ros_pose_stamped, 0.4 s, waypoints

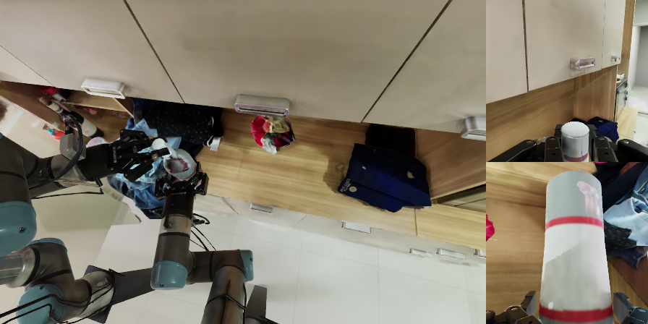R 480 -25 317, 93 30 -21, -31 95 0, 87. L 473 -30 461, 52 -83 -17, -85 -53 1, 30. Camera 306 -318 876, 35 19 -92, 22 -97 -12
right_pose: {position: {x: 0.4801, y: -0.0255, z: 0.3169}, orientation: {x: -0.119, y: 0.770, z: 0.099, w: 0.619}}
right_gripper: {position: 0.0870}
left_pose: {position: {x: 0.4728, y: -0.0302, z: 0.4613}, orientation: {x: 0.672, y: -0.368, z: 0.561, w: 0.314}}
left_gripper: {position: 0.0299}

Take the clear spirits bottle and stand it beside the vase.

right_pose: {position: {x: 0.4802, y: -0.0249, z: 0.3171}, orientation: {x: -0.119, y: 0.769, z: 0.099, w: 0.620}}
right_gripper: {position: 0.0486}
left_pose: {position: {x: 0.4728, y: -0.0302, z: 0.4612}, orientation: {x: 0.671, y: -0.367, z: 0.562, w: 0.314}}
left_gripper: {position: 0.0083}
